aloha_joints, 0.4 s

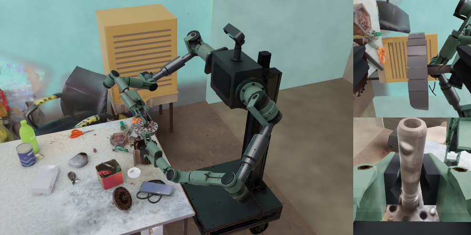R joints 157 -85 -88 -52 77 110 -70, 563 -5 305, -33 79 -51, 92 38 0, 16. L joints 38 51 -8 -83 -25 -33 -121, 615 76 238, 17 -98 -6, -9 -7 99, 75. Torso joints 643. Base. Camera 914 1460 1343, -28 -78 -56, -94 34 0
[0.669, 0.890, -0.139, -1.452, -0.431, -0.572, -2.116, 0.99, 2.737, -1.487, -1.543, -0.910, 1.344, 1.913, -1.215, 0.21, 0.643, 0.000, 0.000, 0.000]

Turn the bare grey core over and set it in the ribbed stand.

[0.625, 0.861, -0.011, -1.412, -0.431, -0.787, -2.180, 1.00, 2.737, -1.487, -1.543, -0.910, 1.344, 1.913, -1.215, 0.01, 0.643, 0.000, 0.000, 0.000]
